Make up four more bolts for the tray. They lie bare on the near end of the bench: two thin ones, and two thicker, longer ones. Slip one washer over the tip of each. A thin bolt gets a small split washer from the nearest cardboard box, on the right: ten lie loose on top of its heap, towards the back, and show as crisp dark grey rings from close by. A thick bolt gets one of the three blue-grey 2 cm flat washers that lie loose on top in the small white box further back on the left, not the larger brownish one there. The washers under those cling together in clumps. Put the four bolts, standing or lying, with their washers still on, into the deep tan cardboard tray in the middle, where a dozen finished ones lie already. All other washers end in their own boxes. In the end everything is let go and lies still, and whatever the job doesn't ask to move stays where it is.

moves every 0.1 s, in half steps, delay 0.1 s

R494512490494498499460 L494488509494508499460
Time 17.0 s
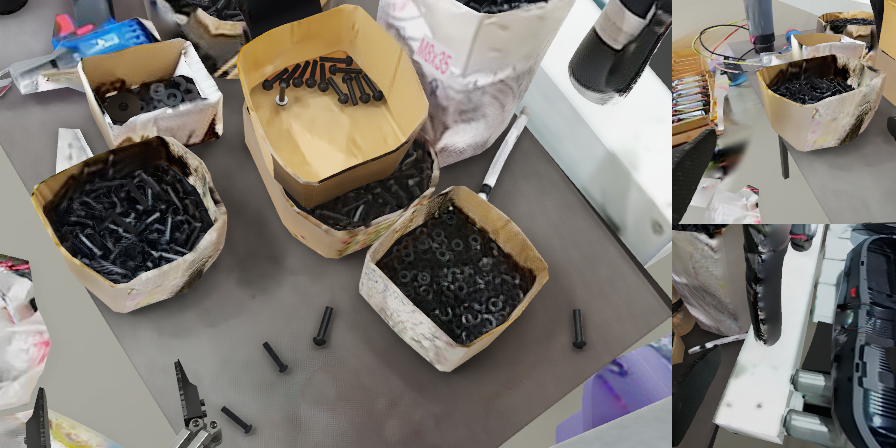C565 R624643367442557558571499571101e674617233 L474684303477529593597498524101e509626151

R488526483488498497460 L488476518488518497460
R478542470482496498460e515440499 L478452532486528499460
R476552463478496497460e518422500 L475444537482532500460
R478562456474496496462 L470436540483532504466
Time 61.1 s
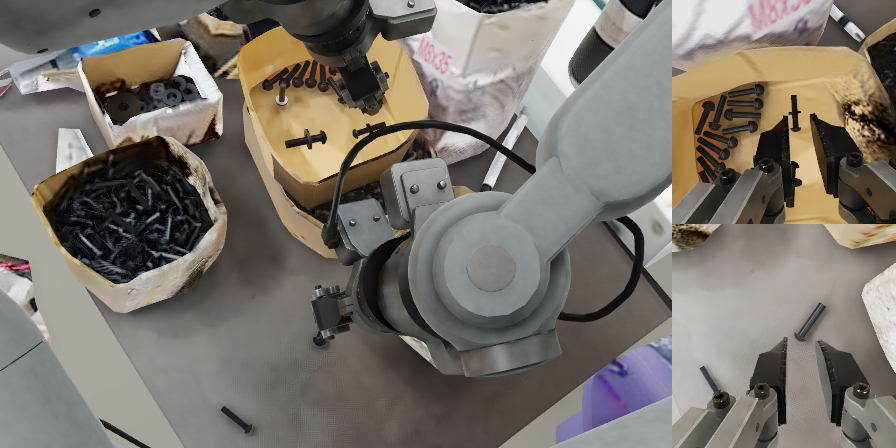C565 R520699318481596519594512531021e596592359 L528680364531594514541500409014e453558295

R496508499496518499500e508552500 L476436507498486500511e506446473
R498508500497514497500e511556498 L475440511500486500507e512444474
R499508496492514498500 L455464516499484504500
R498506501494516499500 L441484517496480501500
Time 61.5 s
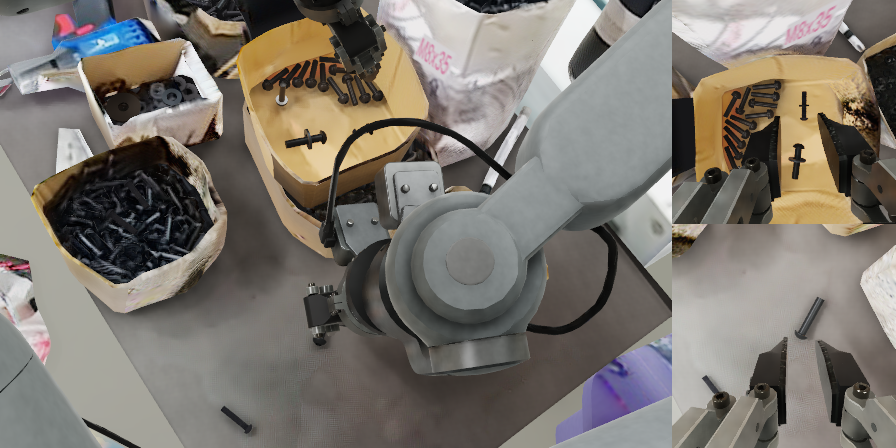C565 R519700318485597517597512520021e596599359 L524669366530594516548499413024e454550290

R500506502495516497500 L429486524498476500500
R498504500497508497500 L455488518500484500500e513474489
R498504501498510500500e500522498 L457494517498484501500e522470495
R500506500497514497500e503528497 L438498520497480503500
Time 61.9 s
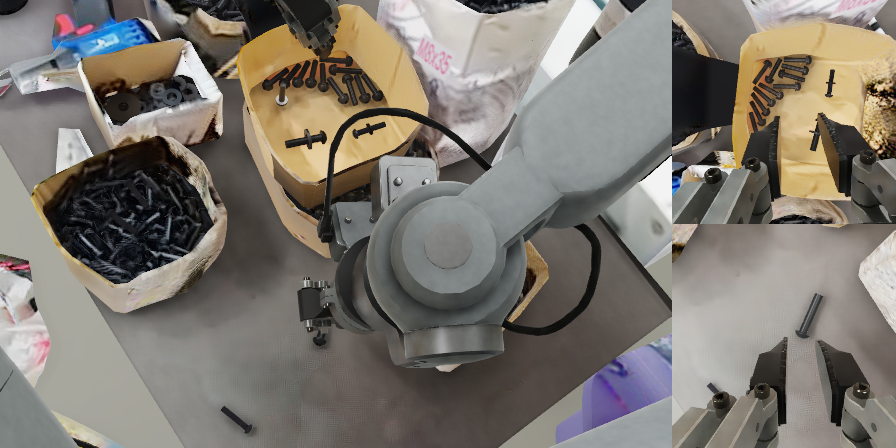C565 R519701318488598516599511511021e596602359 L513666369529594518560497420024e453547287

R498508500493514496500 L424498527500474502500
R496504501496508499500 L455496516500484502500e508486494
R498504501496510499500 L458506513498486501500e516486502
R500506500495514497500 L442512519500480502500
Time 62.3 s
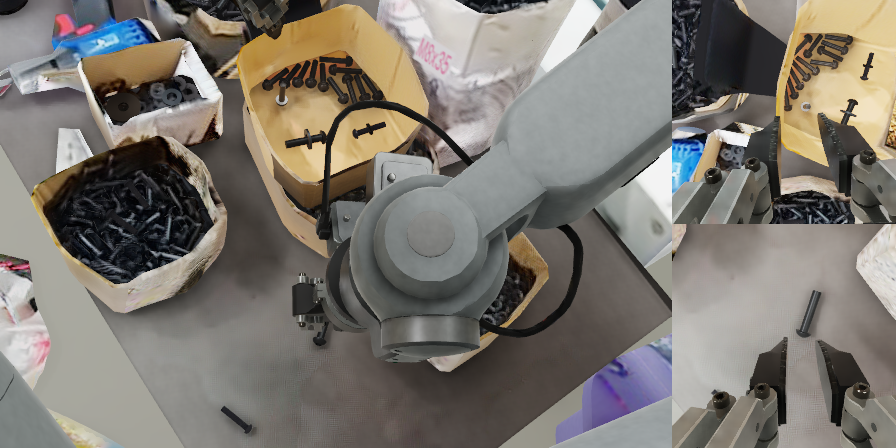C565 R519702317490599513600509503021e596606358 L503666373525595520570497429024e453545286

R500508502495516497500 L423518523500474502500
R498508500493514496500 L437534516498474501500
R500508500491514496500 L446548512498474501500e507512516
R498508501493514496500 L454556506498474501500e510512519
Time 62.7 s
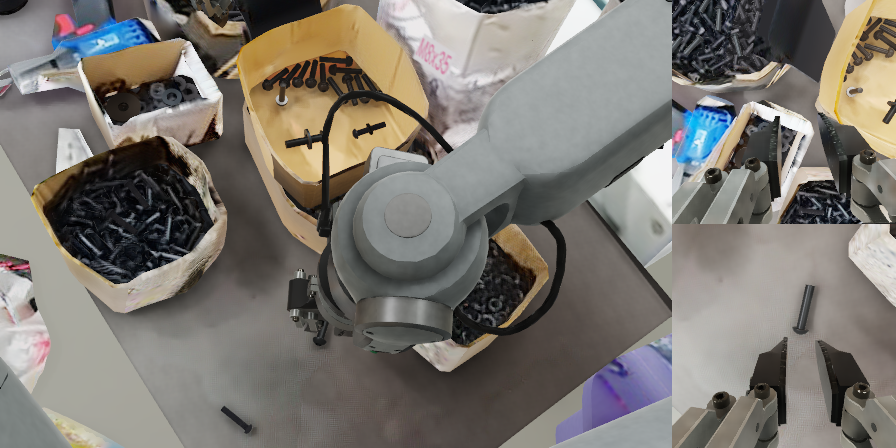C565 R519704317494599509600507493021e596609358 L490671377520595524582497442024e453547287

R500508502493514496500 L456562504499474506500
R500508502493512496500 L469568503497476503500
R500508502493512496500 L478568499497478503500
R501508502493512496500e505524495 L486566499500482502500
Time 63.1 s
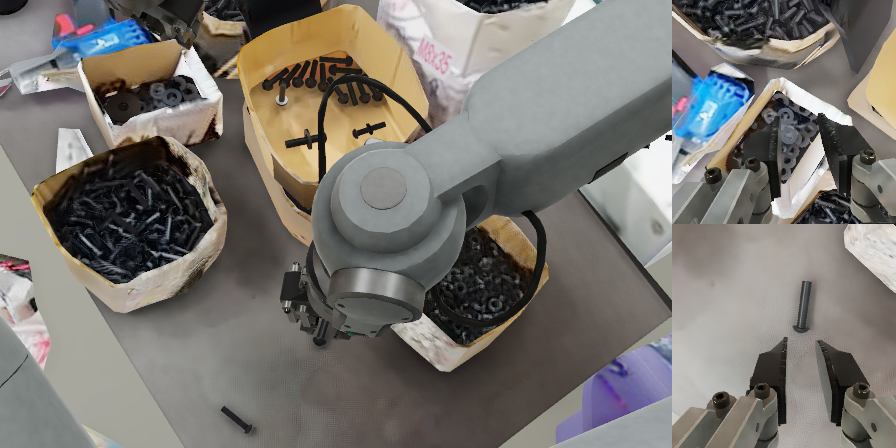C565 R519705316497600504599503484021e597612357 L482684379513596526591499459024e453552291

R501506502495510497500e505522495 L497560497498488501500
R500506502495508497500 L499554496498492501500
R500504502497504497500 L500534500500494500500
L500528498
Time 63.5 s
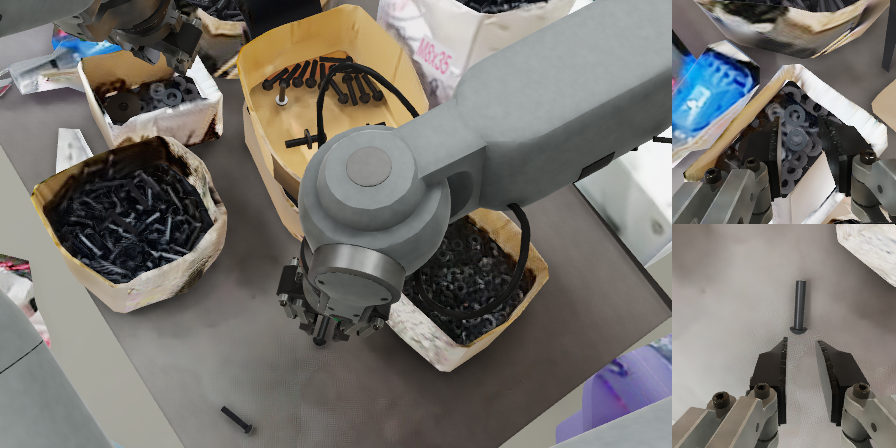C565 R519707317500600500597500478021e597615357 L480695379509596526594500467024e453558295

L500524500
L500524498
L500520500
L500516500
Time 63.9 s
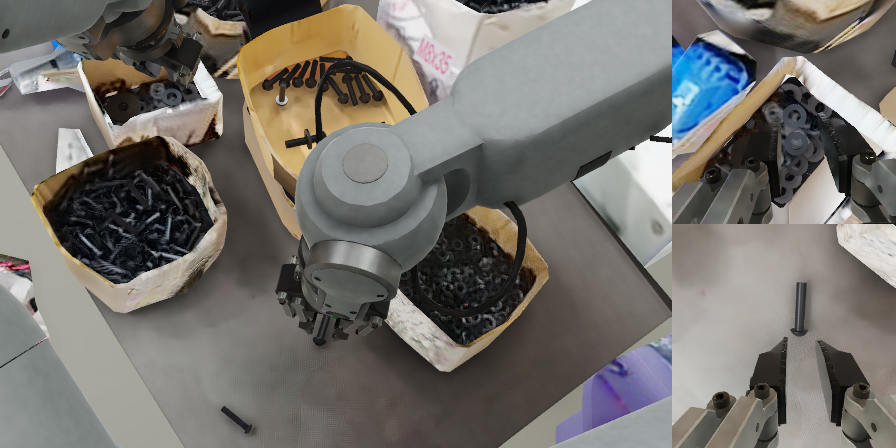C565 R519707317500600500597500477021e597615357 L480700379509596526595500468024e453561297

L500512500
L500512500e490516500
L500512500e490516500
L502510499
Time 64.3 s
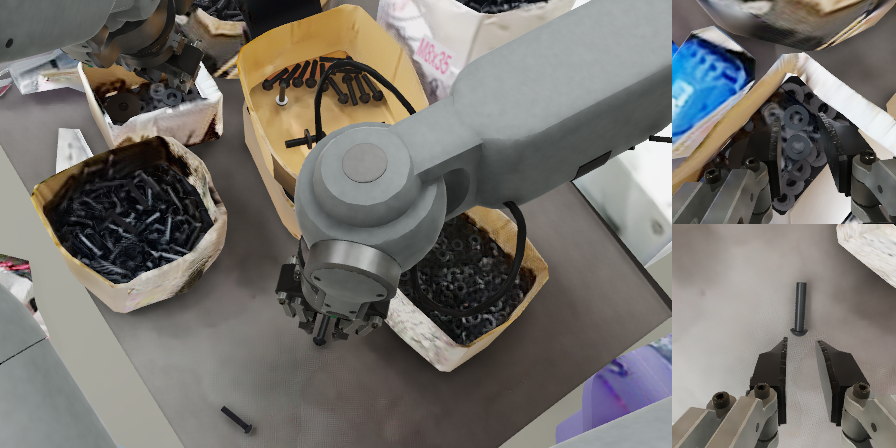C565 R519707317500600500597500477021e597615357 L480702379509596526595500467024e453564297

L500508500
L500504502
hold
hold
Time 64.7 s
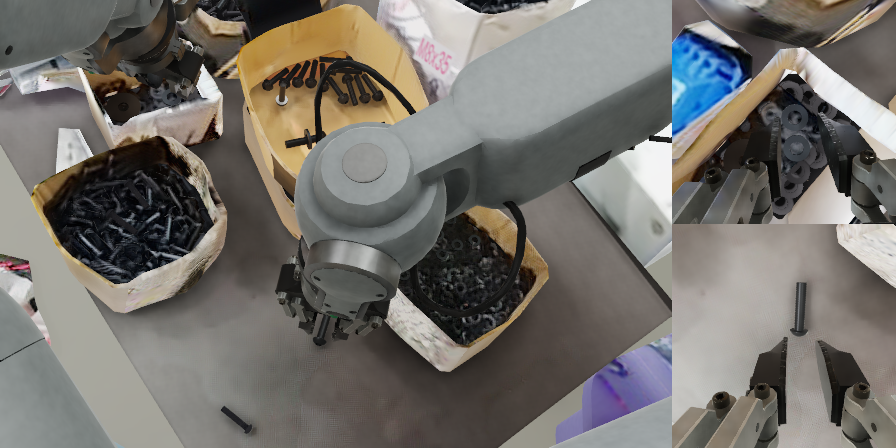C565 R519707317500600500597500477021e597615357 L480704379509596526595500468024e452565298

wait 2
R501514506 L500508502
R504528511500502500500 L499516504
R507532514 L500520502
R507528512500504500500 L502518500
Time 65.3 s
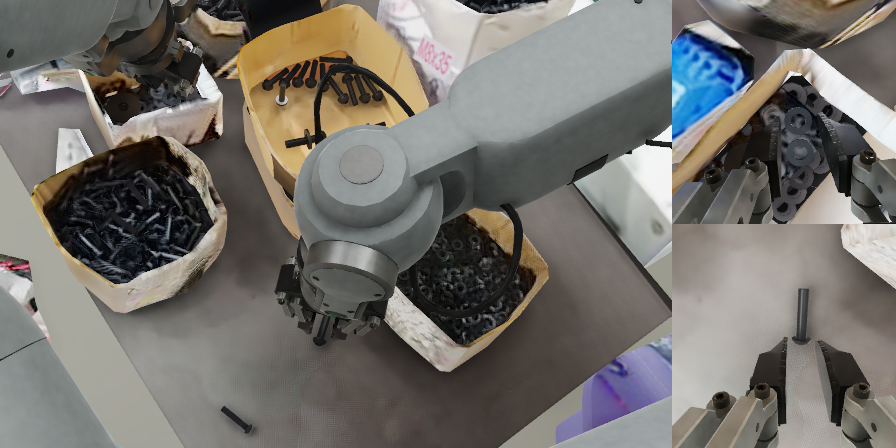C565 R519710318500600499597500477021e598617356 L480705379509596527595500468024e452567298

R502520509 L500514500
R503516505 L500510500
R501510504 L498506500e490512498
R501508502 L500506498e491512496
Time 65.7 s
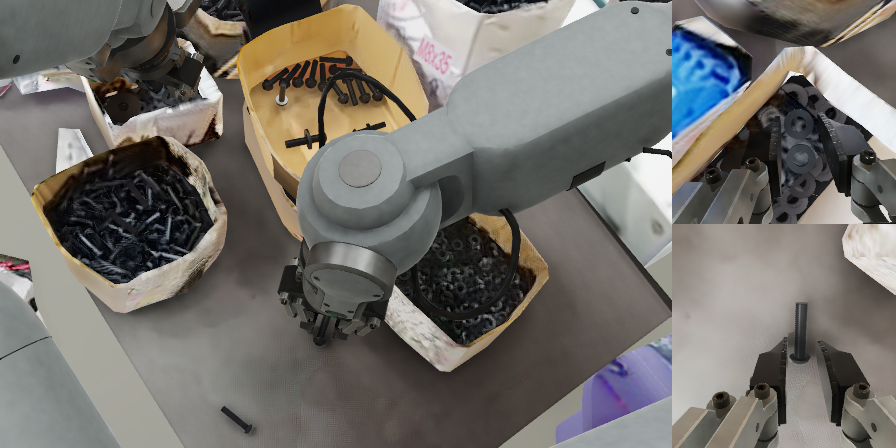C565 R520714319500600499597500476021e599618356 L480708380509596527595500468024e452569299

R499504504 L501506496
R499504504 L499506496
R501504504500500500478 L499504496498500500476
R501504504500500500478 L499504496498500500476
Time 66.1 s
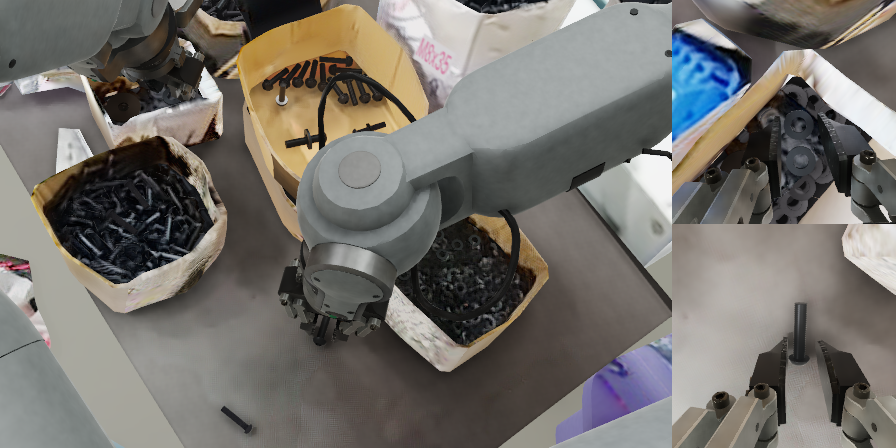C565 R520714319500600499597500476017e599619356 L481708380510596527595500467021e451570298

R500504502502502500487 L495504497500500502482
R501502502502500500493 L495504497500500502482
R502502500500498500493 L495504497500500502482
R502502499500500500493 L495504497
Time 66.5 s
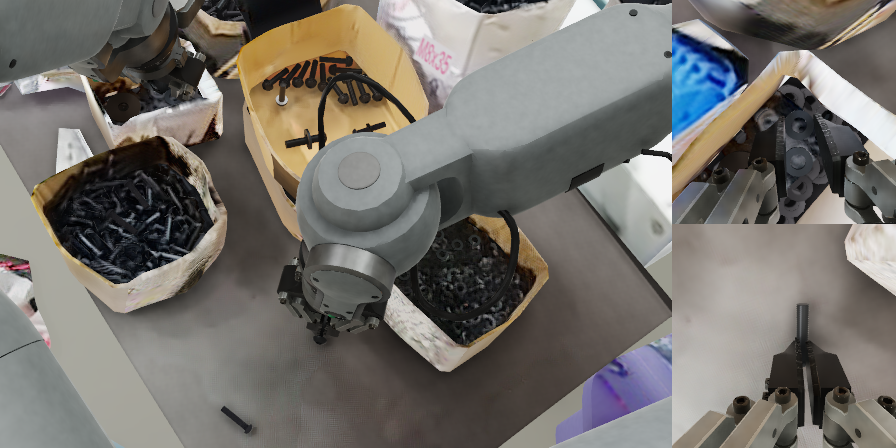C565 R519714319500600500597500476007e599619356 L481708380510596527595499467019e451570298

R502494499 L495498497
R502488499 L495490497
R502476500 L497478497
R500468502 L500468500
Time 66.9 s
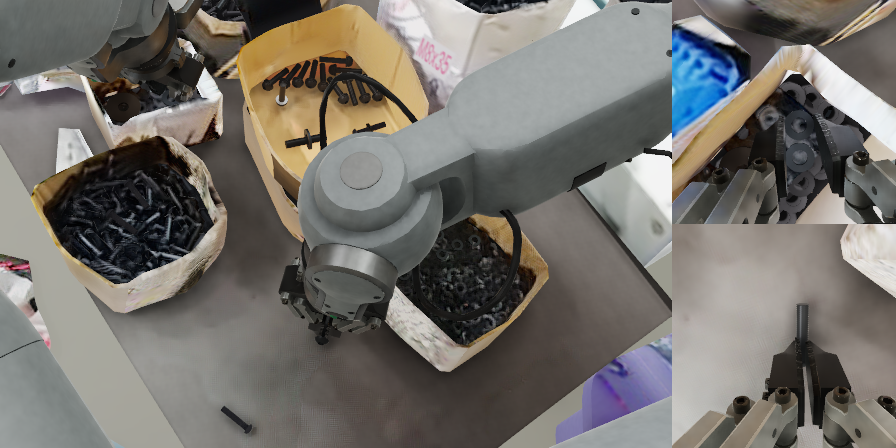C565 R520713319500600500597500475007e599618356 L480707379509596526595500467019e451569298

R498478501 L501476502
R498490500 L501488502
R500496498 L504496501
R500496500 L504496501
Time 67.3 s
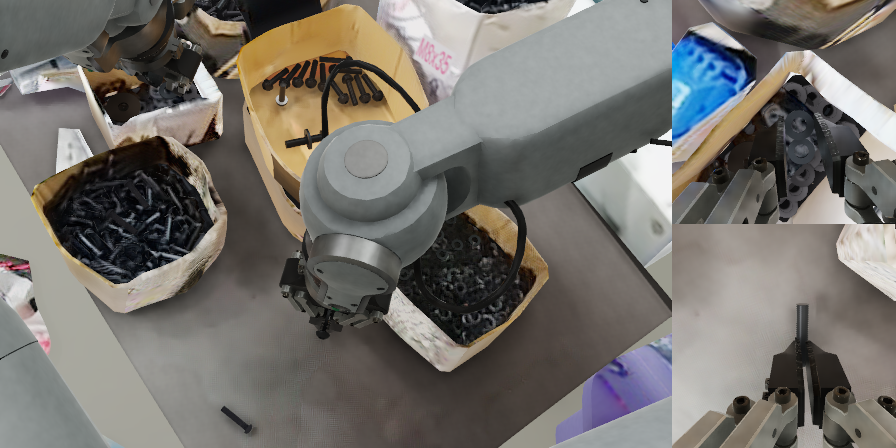C565 R520710319500600500597500475007e599616356 L480704379509596526595501467019e451567297

L504496501
L504496501
L502496500
hold
hold
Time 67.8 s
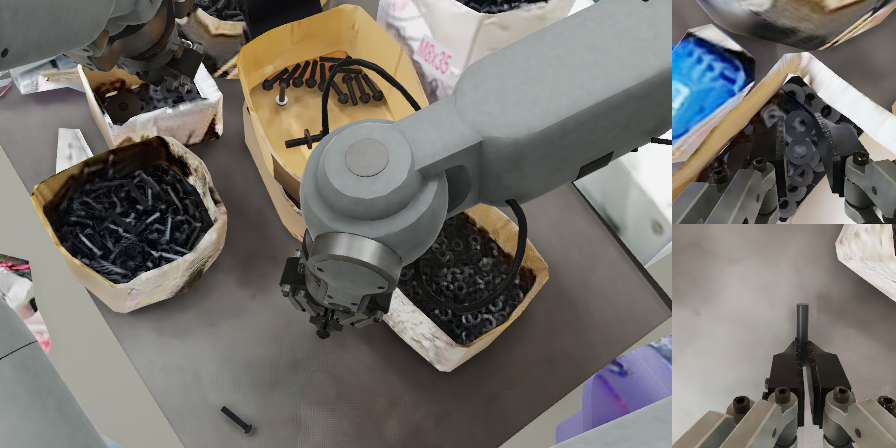C565 R520710319500600500597500475007e599616356 L480704379509596526595500467019e451566297

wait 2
R498488500504490501493 L500470500
R498476500507480504493 L500442500
R492462498513470507493 L501420504502502500490
R490458498515466508493 L502418499502506499490
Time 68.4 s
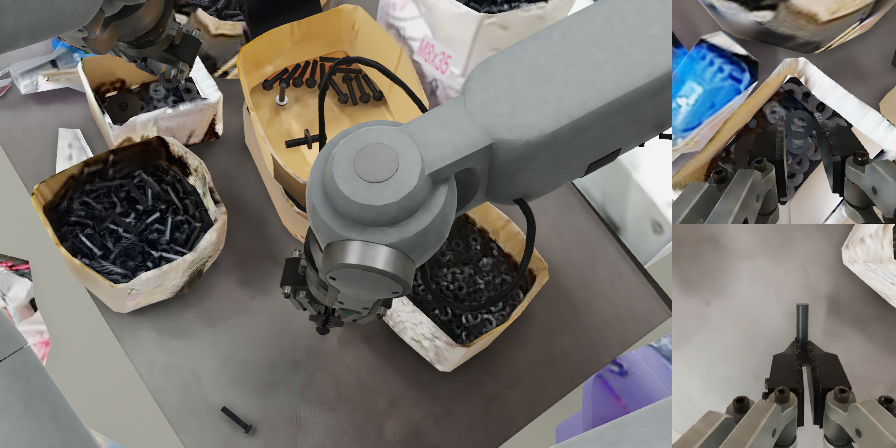C565 R519706320498600504599503485007e599613357 L480696379509596526594500467019e450561294

R484456496515464508493 L502430482502510499490
R484456496515464508493 L499442469504512501490
R482456496516464510493 L504456456502512499490e503444462
R481456495516466510493 L505460452502512499490e509442463
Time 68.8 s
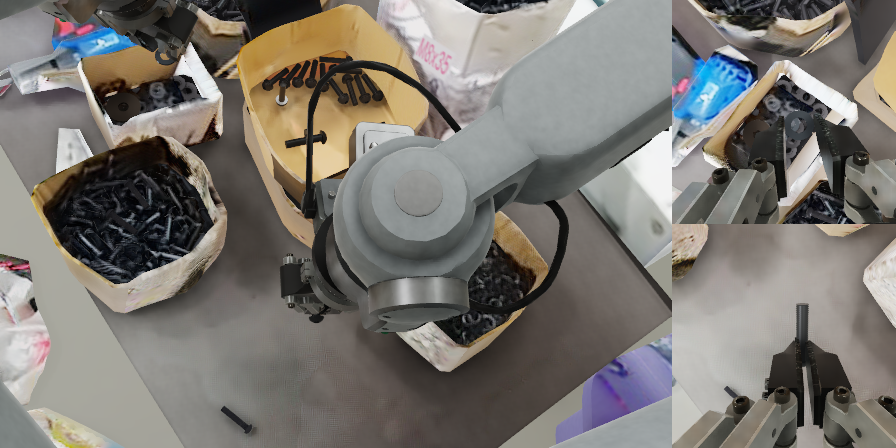C565 R516697320490599513599509511007e597605359 L481683375512595527592500461019e449552287

R477456495514464511493e493446504 L498462448502514500490
R474456496514464511493e497444503 L502462447502514500490
R480456497516466510493 L502464447502512499490
R479456495516466512493 L507466446502512499490e507454454
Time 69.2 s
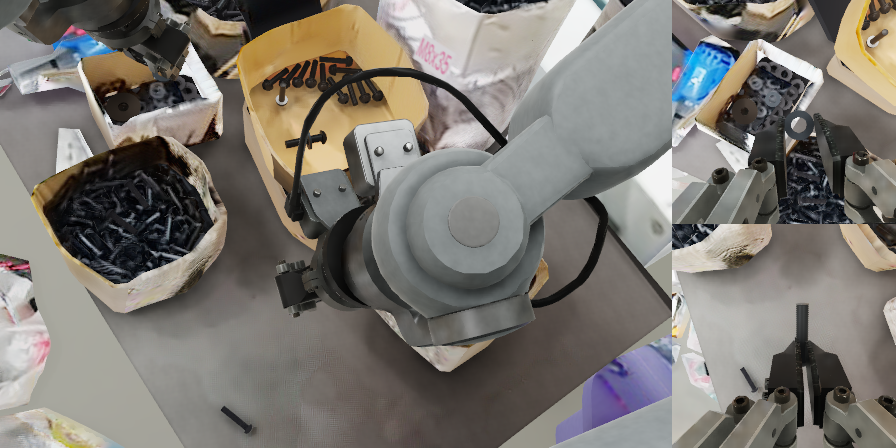C565 R511688319478596519592514537007e597595359 L482675365515595528588500452019e448542278

R479456493513466513493 L503468445502512499490e511454453
R479456495513466513493 L501466445502514500490
R479456495515466514493 L500466447502512499490
R479454493515468514493 L502464447502512499490
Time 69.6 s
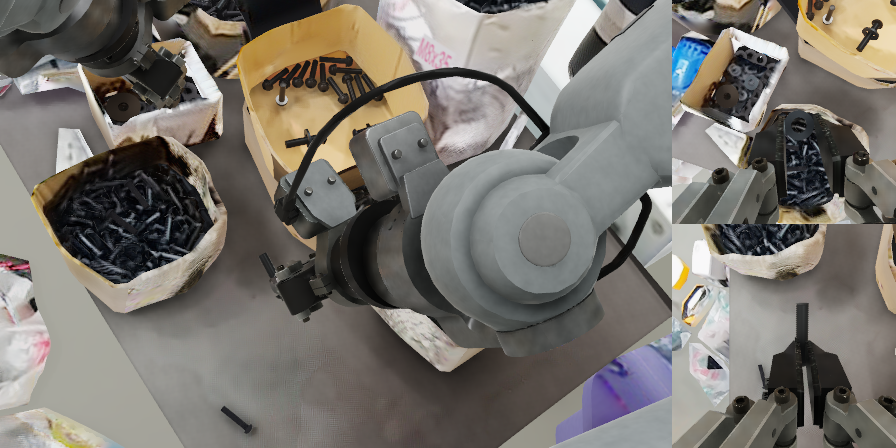C565 R506678318463591522578517561007e601588359 L483667354519594528583500444019e448534267

R481454492513468515493 L502466447502512499490
R481454492513466515493 L502464449504512499490e504470441
R485456492515468516493 L502464447502512499490e506472440
R481456492514470518493 L500464447502514499490
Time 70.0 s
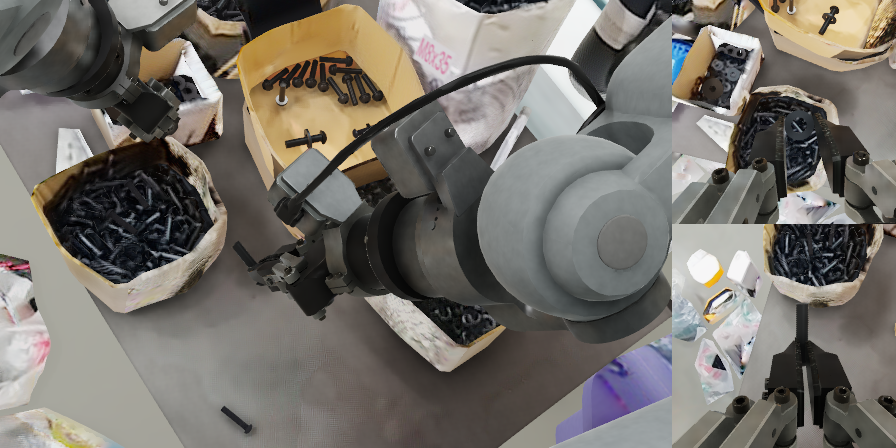C565 R501668317448583520558517579007e609582358 L484660343523593528577500436019e447529255

R487464493512470517493 L500466449502512499490
R491468496512470519493 L500466449502512499490
R495476495512472519493 L502464449502512499490
R497480495511472521493 L501462451503512497490
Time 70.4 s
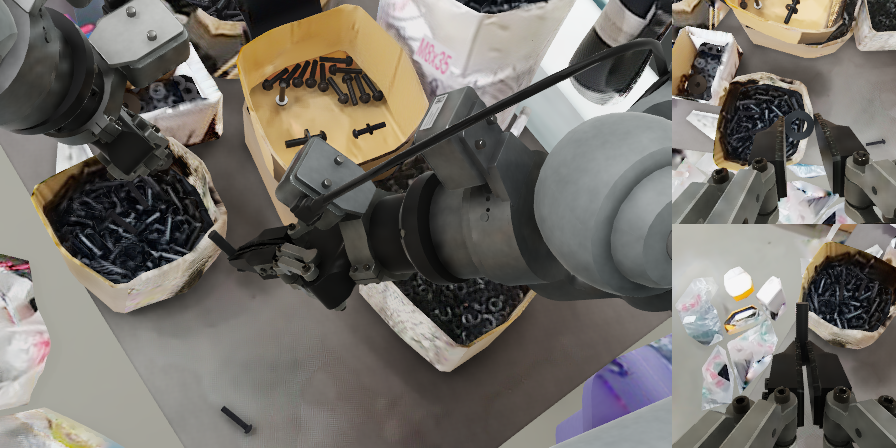C565 R497660316432572515536515592007e621580355 L484653332527593526570500429019e446526242

R499486496511472521493 L502462449503512497490
R502492499510476521493 L501464451502512499490
R503496497507476522493 L507466452503516497490
R501498502507478524493 L510468457505516497490
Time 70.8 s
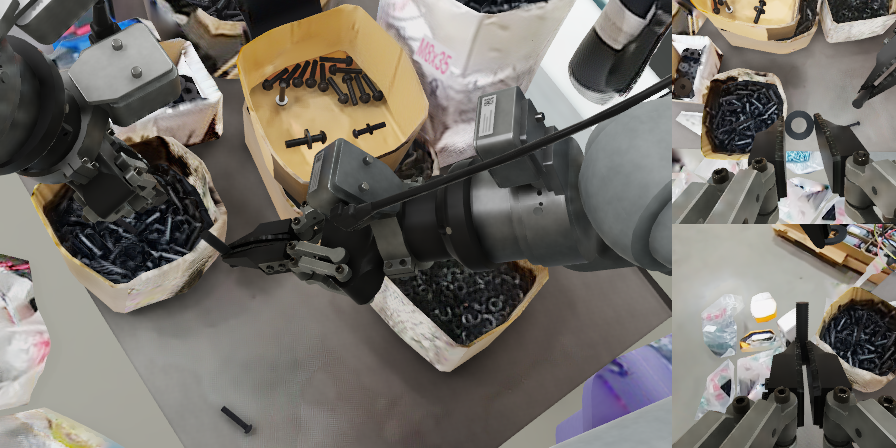C565 R496655314419558505513511599007e635582351 L485645321531592524562499422019e446526228

R503504507503488513493 L504480474502508499490
R501504504503488515493 L507486481502512499490
R496492499506480526493 L511486480503518497490
R504506507503490515493 L507490489503510497490
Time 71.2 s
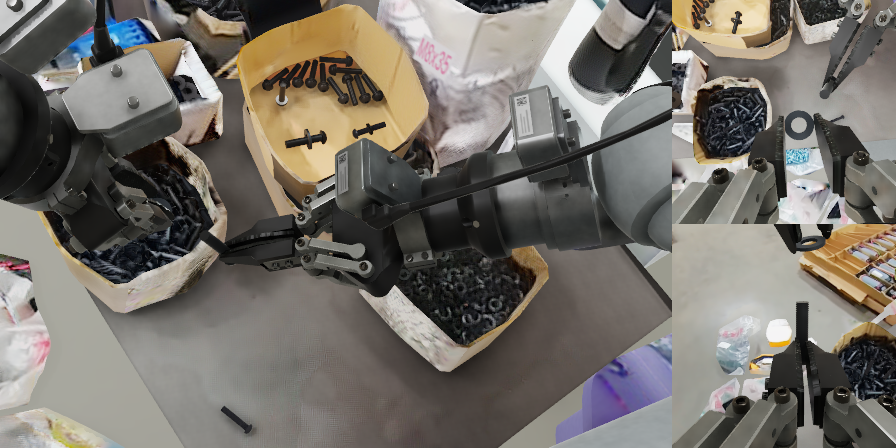C565 R495653313410544495498507600007e643586347 L487641315536591523554500416019e446526221

R502506509500492516493 L506494493502510499490
R499492498502484527493 L509494490501518496490
R503502507501484529493 L514494493501522494490
R501500506499486529493 L510496500503518497490
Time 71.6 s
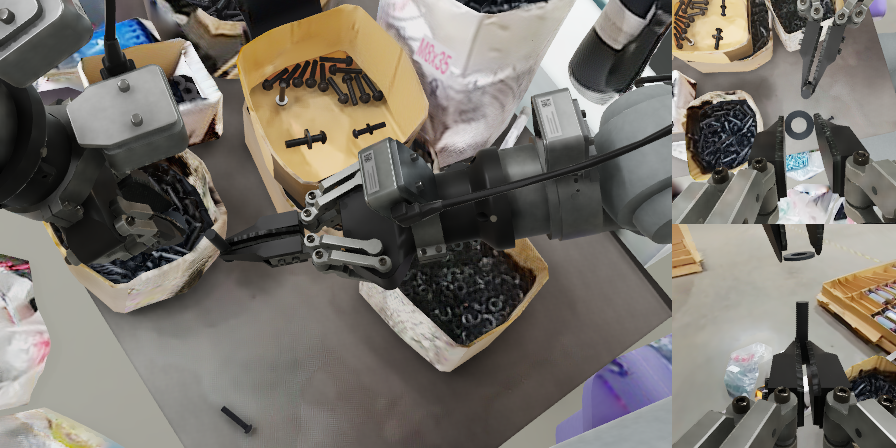C565 R495650313405527486486503599007e646590346 L490639313541589519544499410019e445528219

R502508509500492518493 L506498499502510499490
R501506502498494516493 L506500501500508498490e486510505
R500500498497492520493 L508502502500512498490e485512511
R500502500497490522493 L509500504503512497490
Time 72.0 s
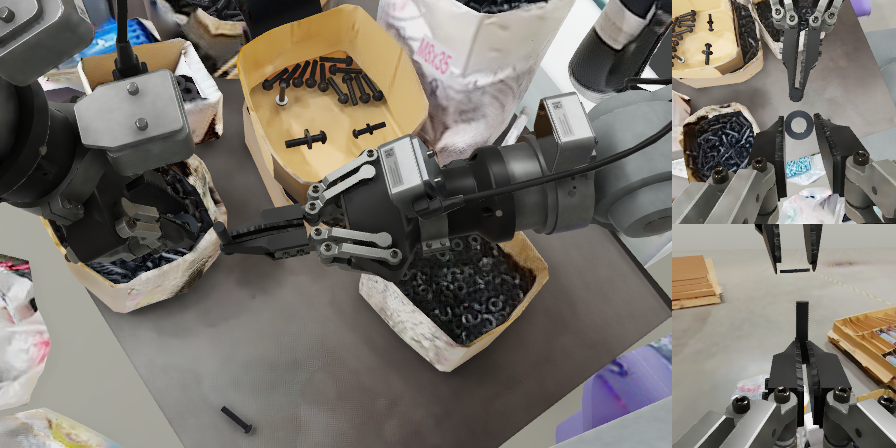C565 R495649313403511479479501598007e645596346 L492639312544589516535500406019e443529221

R499504504497494512493 L505500503500506498490
R499504504497496512493 L503502503500506498490
R500494498495494521493 L505502503500510498490
R500504500497496514493 L503502503500508498490
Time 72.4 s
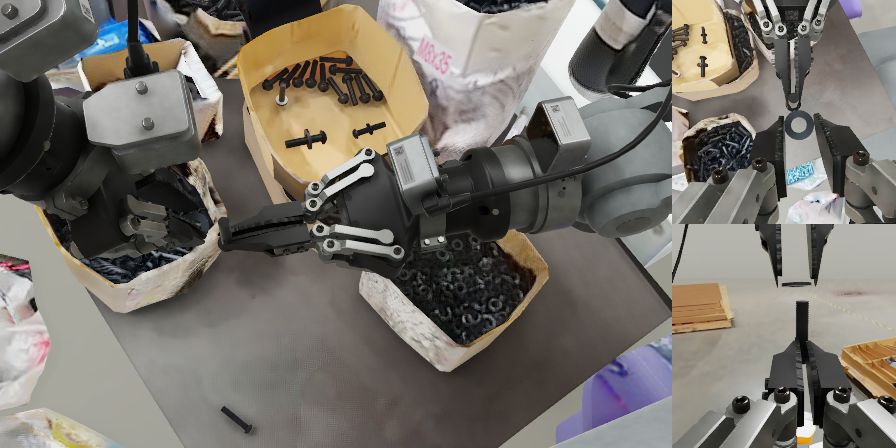C565 R495647314403497474474500597007e642600348 L493639312546587514529500404019e442530223

R500510502
hold
hold
hold
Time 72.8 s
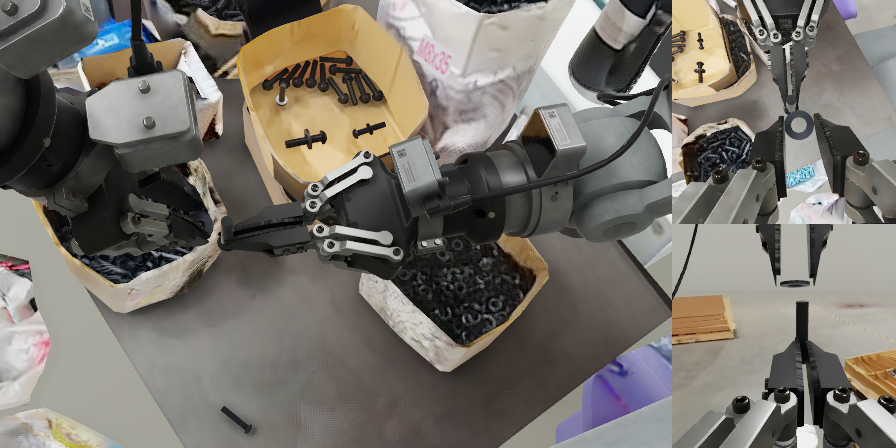C565 R495648314404493474474500596007e640602349 L494639312547587513527500404019e441531225

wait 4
L512502503
L523504507
L518504504
L512506501
L510506500
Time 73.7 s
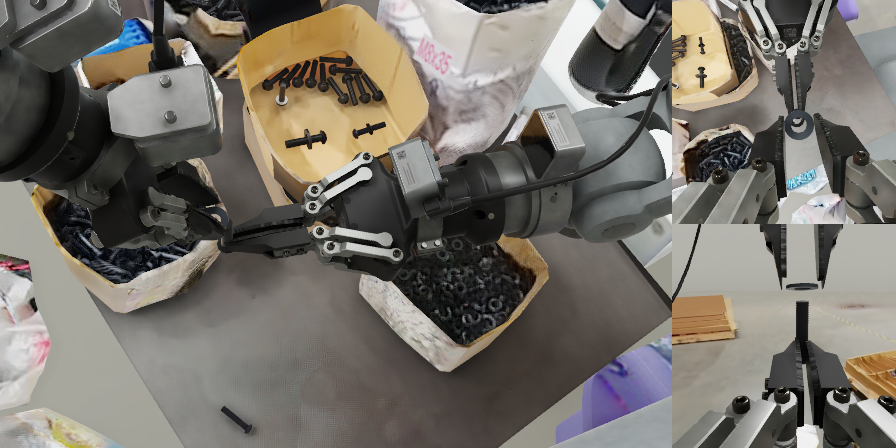C565 R495648314404493473473500596007e640603349 L496640314547587513527500404019e442530227

L509508498
L504508499
L504508499
L504508499
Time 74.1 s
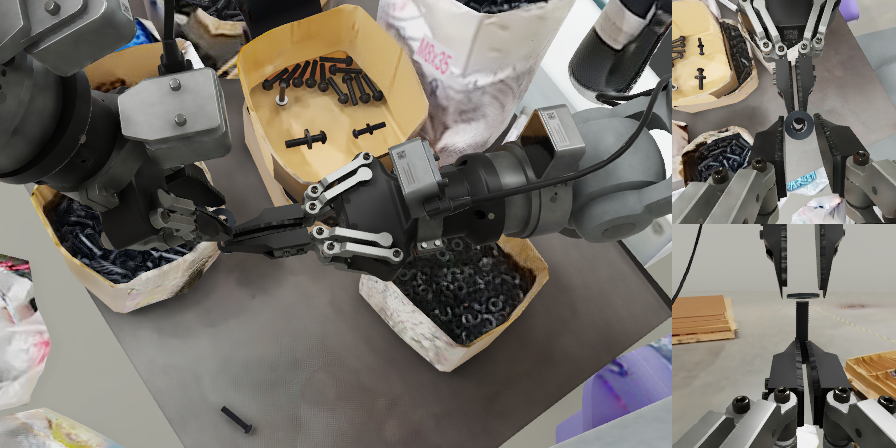C565 R495648314404493473473500596007e640603349 L497641314547587513527500404019e442530228

L505508497
L505508497
L506506499
L506504499
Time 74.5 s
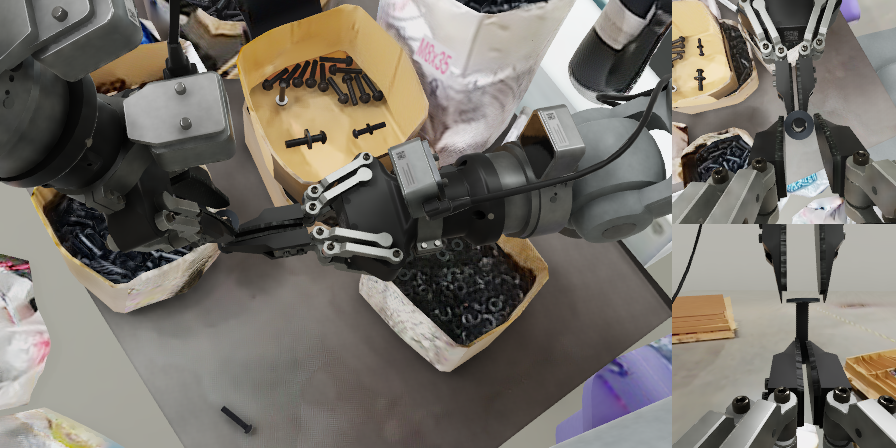C565 R495649314404494473473500596007e640603349 L498642314547587513527500404019e441530229

L506502499500498502490
L506502499
L503502497498500508490
L500502498497500514490
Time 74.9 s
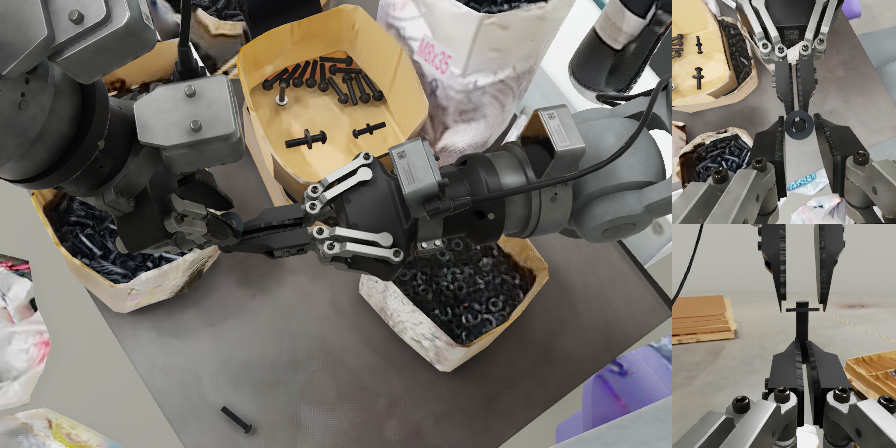C565 R495648314404493473473500596007e640603349 L499643314545588513528500404019e443529230

L500500498496502516490
L500502498497502514490
L500500498498500508490
hold
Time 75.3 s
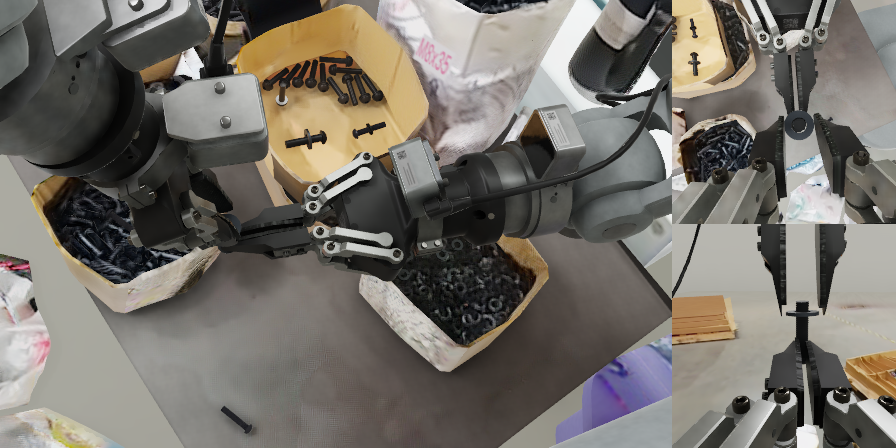C565 R495648314404493473473500596007e640603349 L498643314537592511527500404019e447525233

hold
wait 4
L500500500500500500514
L500500500500500500506
hold
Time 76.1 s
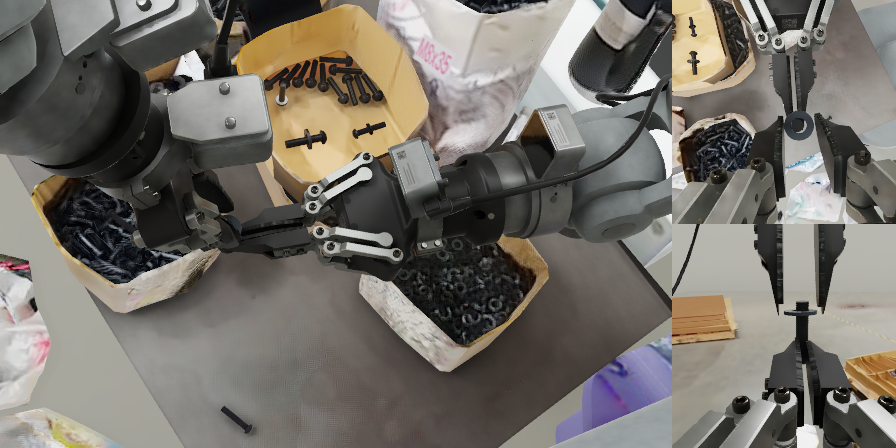C565 R495648314404493473473500596007e640603349 L498643314536593510527500404023e448525233

hold
hold
hold
L479492493
L460484486500502498500
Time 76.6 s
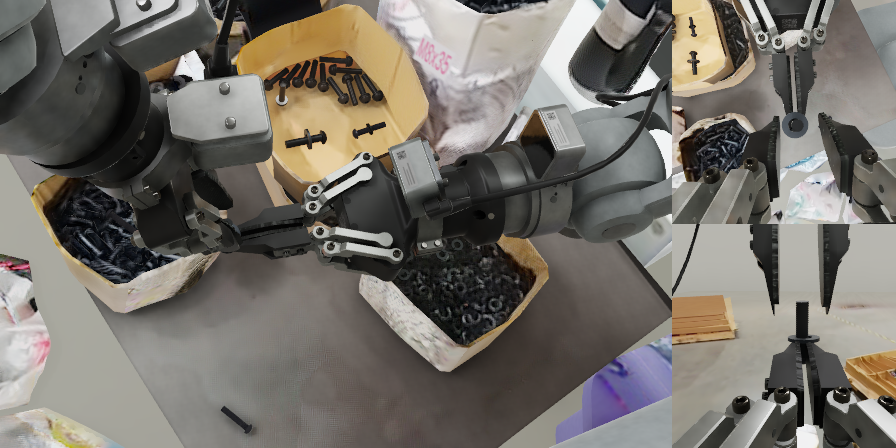C565 R495648314404493473473500596007e640602348 L498643313536593510527500404025e447525232

R504504511502502490493 L460512485
R509508525504504482493 L470546481501498496500
R509500523503504488493 L485544478
R512506527506504483493 L493548478497496495500
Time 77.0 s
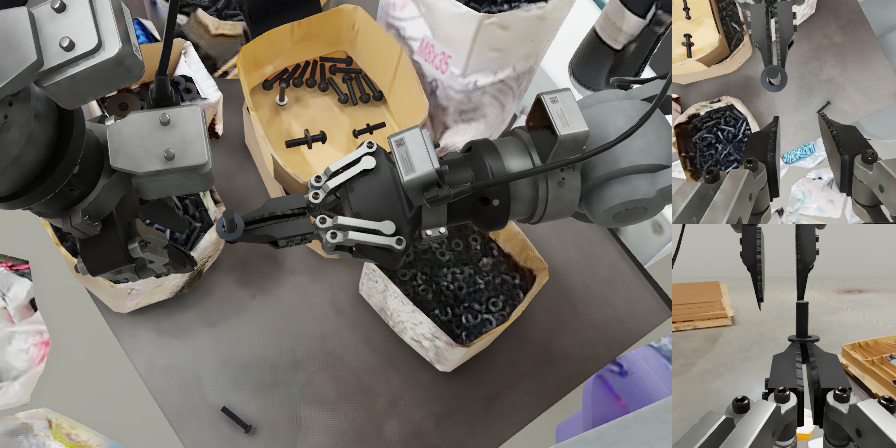C565 R496649316403501475475501597007e643599347 L491647310537592511526501403025e444528228

R516516539509506471493 L494560480499496496500e466534504
R512504536507506479493 L497552477497496495500e470530503
R513502532507504479493 L503552480497492497500
R517514541507504471493 L501562480500490500500
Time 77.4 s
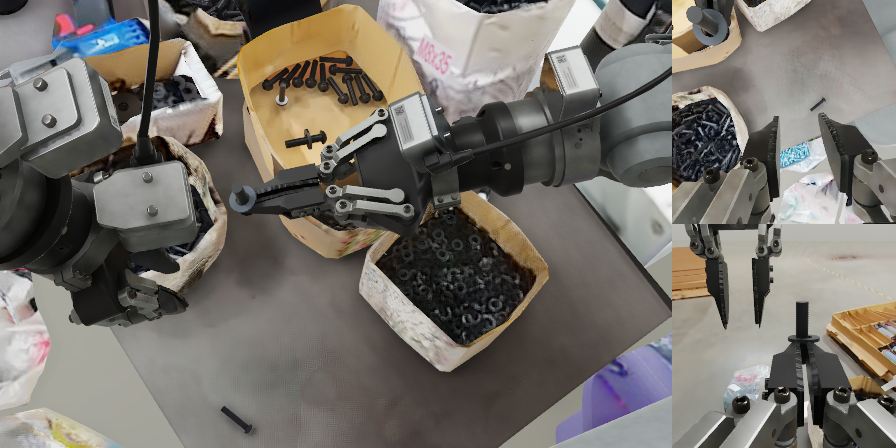C565 R499652323404519478478500598007e648592344 L490657307539591512529500404025e439533229

R512502536507504481493 L504552476497492497500
R512504536509502479493 L510552476497488497500
R516514545509502469493 L510564482498482500500
R511502542507502479493 L514552475496488499500
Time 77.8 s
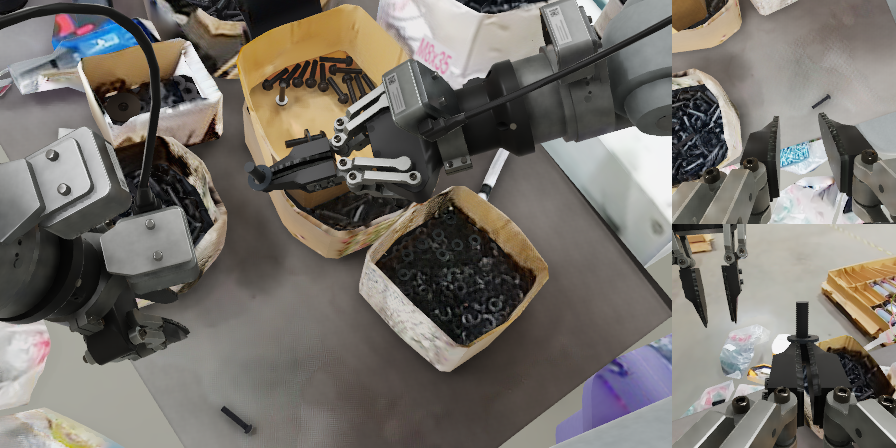C565 R502656330410538481479499598007e650585342 L490668305537592516538501407025e435537231

R510504544509500479493e500482498 L518550475496486499500e475534511
R516516553509500469493e491476502 L521560480498478501500e467544517
R506502545508502481493 L523544479496484499500
R507504547509500479493 L527540480496484499500
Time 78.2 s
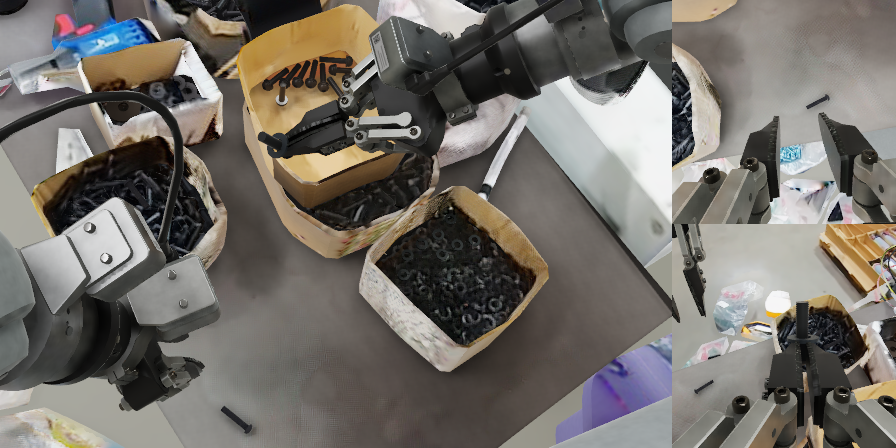C565 R505658339418555484479497598007e649579342 L492679301534592519549500413025e430544235

R519520558508498467493 L527550488498476501500
R515512575512496466493 L537556476494476501500
R515514577513494464493 L536552478494476501500
R517518578511494463493 L531544481496474501500
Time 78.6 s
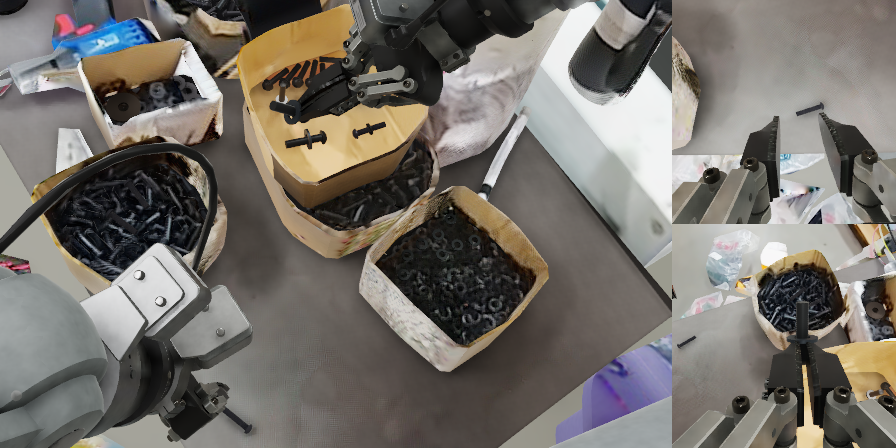C565 R508662349434574485475497597007e641572345 L497689300528593523564500423025e427551242

R516520580510494465493 L529538482496474501500
R517530578510492465493 L524532485494476501500
R516538574510490465493 L519526488494476501500
R509524547505496479493 L514514493498486500500
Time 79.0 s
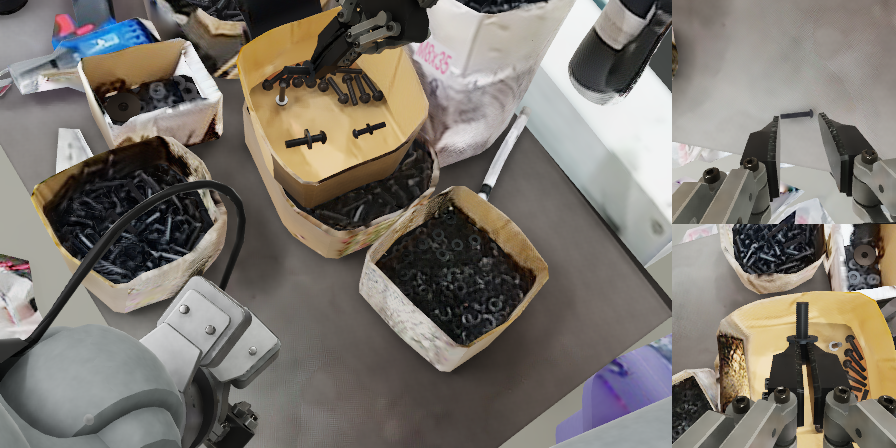C565 R512667362457589486467498594007e626563349 L500696298521594525578499438025e424560251

R506536528503498486493e449484507 L514510493498488500500
R507562516503496486493e440494511 L507514496496480501500
R505552512503498488493 L509510496496486501500
R504552509 L509508498496484501500
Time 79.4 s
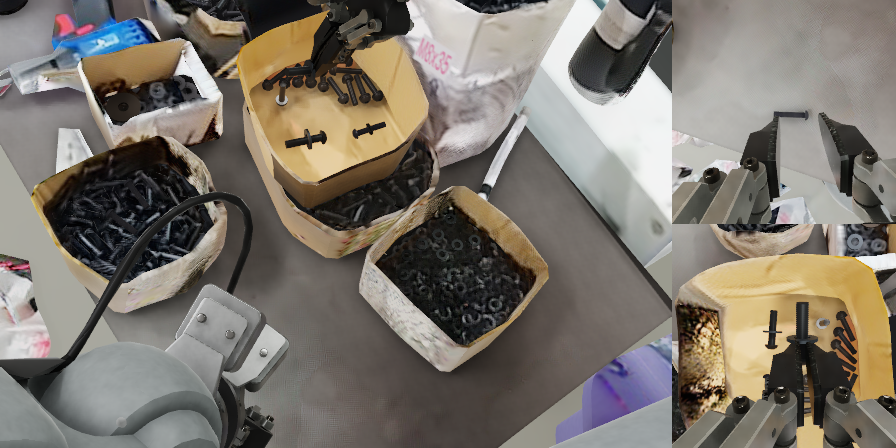C565 R513676366468594487463500593007e614561352 L501699297517595526586499448025e423565256

R503564507 L507510497496478501500
R506552501 L509508496498486500500
R504544501 L507506496498484500500
R499544506 L505508497496476501500
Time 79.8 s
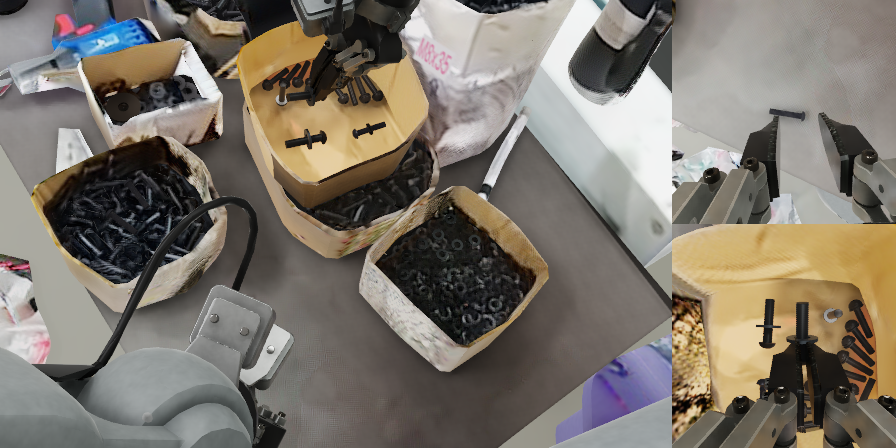C565 R513686367469594488463500593007e610565354 L502700297512596526592499460025e424569261

R502546500e482516508 L509508498494474501500
R505538503e485512505 L508506500494474501500
R512526509 L506506501496474501500
R516520510 L503506503496474501500e502532519
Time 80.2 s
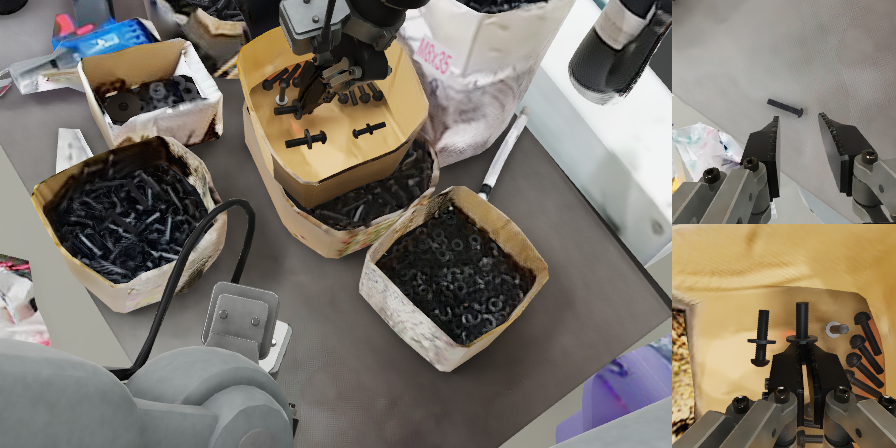C565 R511691366467594487462499593007e607567355 L502701296506597523598499479025e425573267

R518518510501502496515 L504508501494474501500e500532516
R518516510501502496515 L505506503496474499500
R520488511499504496512 L505506503496474499500
R518460510 L504508501494472501500
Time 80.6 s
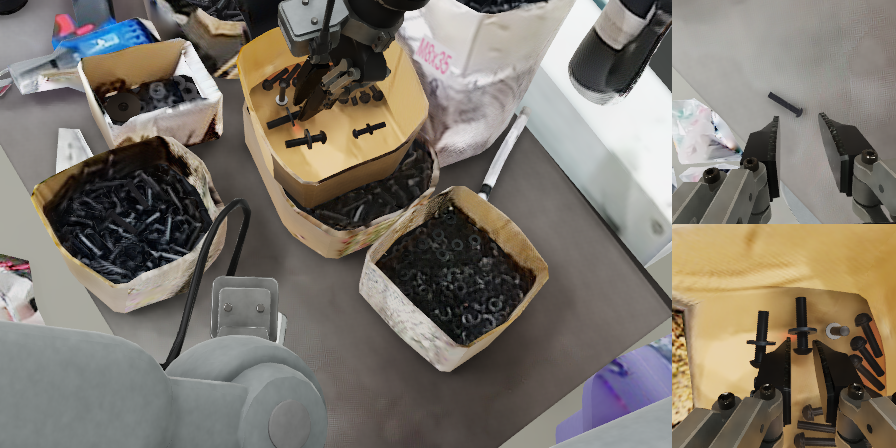C565 R511691366468594487462500593019e607567355 L503703296501598520600499499025e426579271

R511436513 L503506503496476501500
R501428504 L503504505496480499500
R500438502 L501504502496482499500
R506442491501502504500 L499506504498482500500
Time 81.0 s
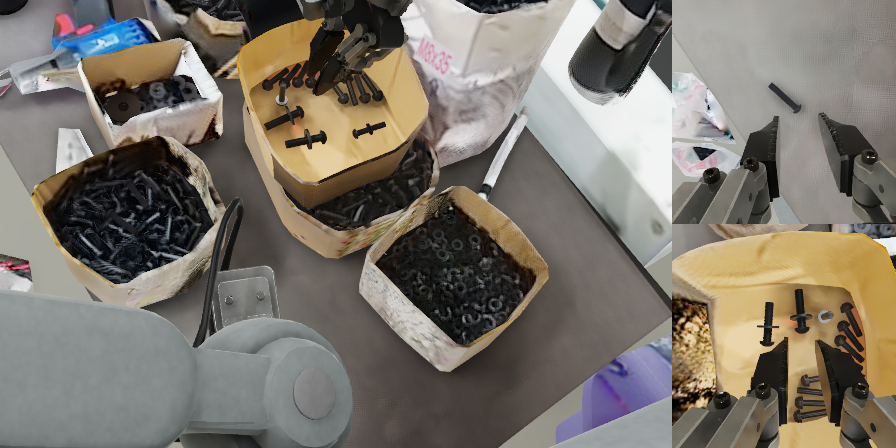C565 R513679367469594487464501593020e611560352 L503703296498599516599500516025e427583274

R515438479 L501506502496480499500
R514444477501502504500e529454472 L501504502496482499500
R521466462501504504500e534460471 L501504504499484498500
R539488449501504502500 L500506500497482497500e491528488
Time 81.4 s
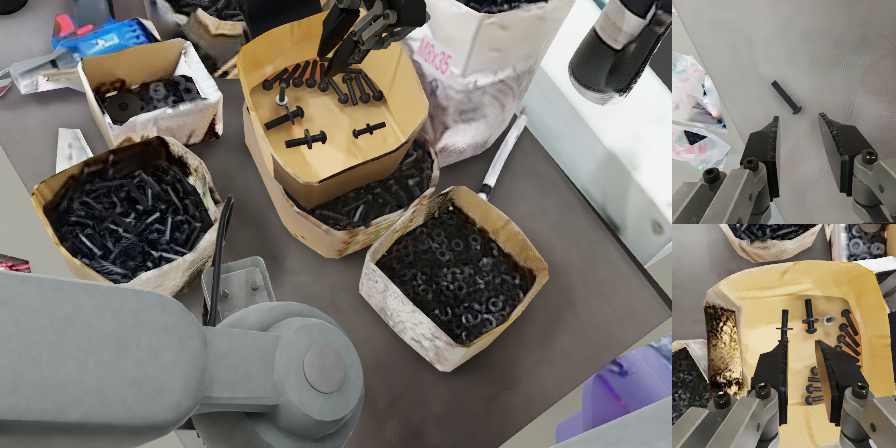C565 R515668363466593488465499594020e618554348 L503704296497599513596500528025e427586275

R544494434499504504500 L500506502496480499500e491534488
R527496457 L501504504498488500500
R527504457498502501500e523482481 L501502502499488498500
R534510451500504502500e528480476 L498504500497484497500
